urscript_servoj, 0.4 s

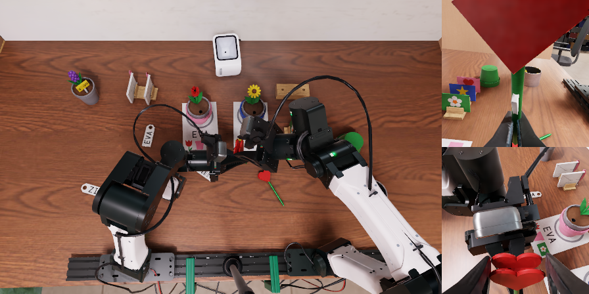R joints 22 75 59 -33 -42 -36, 267 -20 249, 20 80 -56, 97 -25 -1, 42. L joints -23 113 30 89 67 -10, 261 -35 163, -1 -100 1, -100 1 9, 5. Camera 32 51 926, 33 -3 -94, -2 -100 3
servoj([0.3893, 1.3042, 1.0351, -0.5687, -0.7307, -0.6272]) # right
rq_move(138) # right
servoj([-0.4053, 1.9765, 0.5161, 1.5524, 1.1745, -0.1777]) # left
rq_move(241) # left

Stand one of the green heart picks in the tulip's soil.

servoj([0.4139, 1.3392, 1.0984, -0.6475, -0.6760, -0.6441]) # right
rq_move(82) # right
servoj([-0.4053, 1.9779, 0.5161, 1.5524, 1.1745, -0.1777]) # left
rq_move(255) # left
